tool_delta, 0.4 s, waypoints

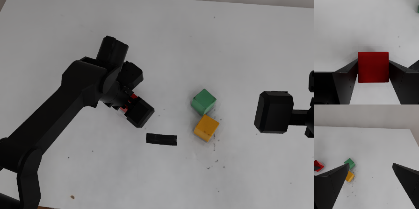R 248 391 203, 3 66 75, 100 0 -4, 86. L -76 621 309, 26 93 26, 74 -2 -67, 44. Camera 660, 0 90 44, 100 0 0

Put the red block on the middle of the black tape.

R500500500500500500500 L506521481504501491456
